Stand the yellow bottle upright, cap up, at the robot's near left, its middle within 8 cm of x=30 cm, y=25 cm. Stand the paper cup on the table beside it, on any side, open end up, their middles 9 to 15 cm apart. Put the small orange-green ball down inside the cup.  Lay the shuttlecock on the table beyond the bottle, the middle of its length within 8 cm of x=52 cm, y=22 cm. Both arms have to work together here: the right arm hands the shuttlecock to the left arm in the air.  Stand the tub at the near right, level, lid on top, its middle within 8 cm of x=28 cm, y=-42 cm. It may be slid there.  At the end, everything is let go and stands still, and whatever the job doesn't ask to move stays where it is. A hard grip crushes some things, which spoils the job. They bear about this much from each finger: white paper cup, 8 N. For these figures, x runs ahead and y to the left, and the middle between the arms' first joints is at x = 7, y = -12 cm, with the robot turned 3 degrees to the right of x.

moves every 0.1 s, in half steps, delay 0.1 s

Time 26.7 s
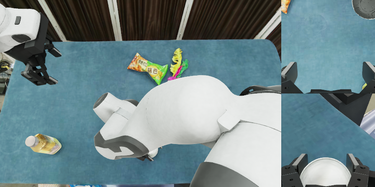C569 R513700261556570456438500421051e538559250 L435623317526597501504500400084e423547197

R499448502501500503500
R498430504504498506500
R500424518508496520500
R501424530514494531500
R508434544518490546500
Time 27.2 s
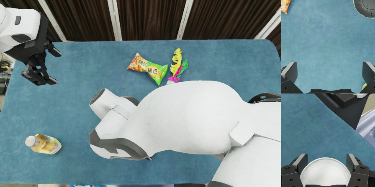C569 R509692263553573457439497421051e540555242 L435623317526597501504500400084e423547197

R512446553523488558500
R515454556527486564500
R519458558529486568500
R520460559531486569500
R519460561534486568500
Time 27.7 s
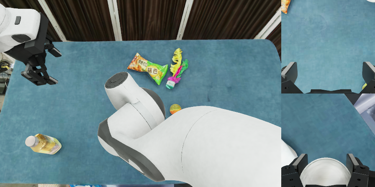C569 R506683274521592467449482416051e547547223 L435623317526597501504500400084e423547197

R519460562534486568500
R517460562532486567500
R515460561532486567500
R511462561533486565500 L502500501
R507462559533486565500 L515502501
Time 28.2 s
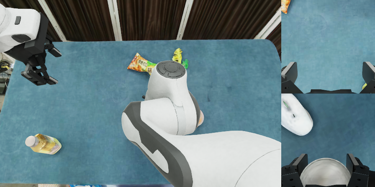C569 R506676286480596482464476410051e554545210 L435623317526597501504500400084e423547197

R505462558533486565500 L529504501
R504462560531486564500 L554506499
R504464560531488564500 L574510498
R504464560529488563500 L602514496
R500466560527486564500 L620518496
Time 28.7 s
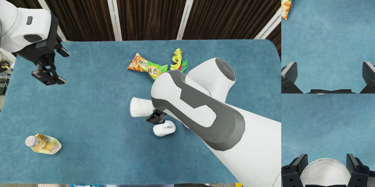C569 R505668297441581494482479404051e559545211 L445624317527596501504500400084e424547197

R497466565527486564500 L631520495
R496468572527486564500 L638522496
R497472574527488564500 L639524498
R501474576525488563500 L638526500
R504482571524490556500 L630528503
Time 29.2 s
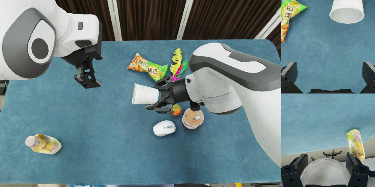C569 R502659307413549497498489401051e560546223 L472627315527596502504501400084e426546199

R506488565521492548500 L624530505
R506496552517494535500 L609530509
R506500538512496526500 L601528511
R506504525508498515500 L577522515
R506504514505500507500 L558516517
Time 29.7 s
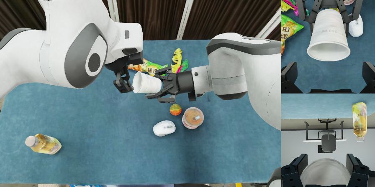C569 R502657316404527495504498400051e558549237 L492632314527596502504501400084e430545205

R509502509505502504500 L534508517
R511500505 L517502515
R511500505 L509498513
R510502503 L507498512
R506504501 L506500510
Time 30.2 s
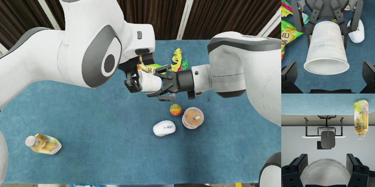C569 R502657317404526496504499400051e558550240 L496633316526596502505501400084e432545208

R504504497 L505502504
R500502496
R500502496
R500500496 L496500498
L495498497
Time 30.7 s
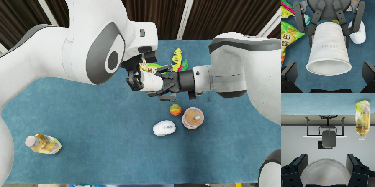C569 R503657317403526497503500400051e558550240 L497633317526597501504500400084e433545209

L495498496
L497498496
L498498495
L498498495
L498498495
L497498496
